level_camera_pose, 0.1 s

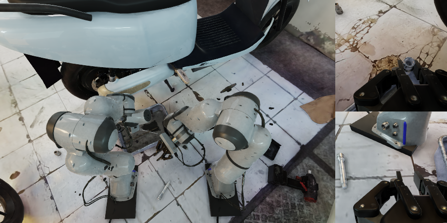R -80 1124 275, -68 59 -45, -55 0 84, 32. L -368 1091 506, -73 66 20, 26 0 97, 26. Camera 1208, -1 88 47, 100 1 0
R480781319432559455445500584032 L408773377427566520526500597026

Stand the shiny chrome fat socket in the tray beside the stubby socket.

R486785307439558445434501575032 L417777382429567523534504594000
